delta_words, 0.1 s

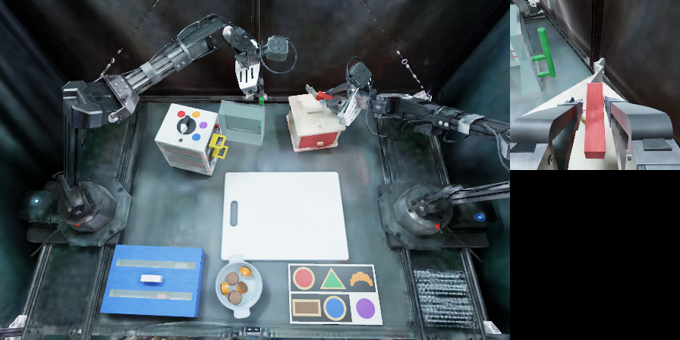R 197 695 554, -73 47 49, 53 -5 84, 15. L 9 665 565, 42 91 1, -2 -1 100, 31. Camera 878, -1 91 42, 100 1 0

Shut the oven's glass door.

R right 3 down 30 near 10 tipnear 3 close 15 L left 1 down 2 close 1
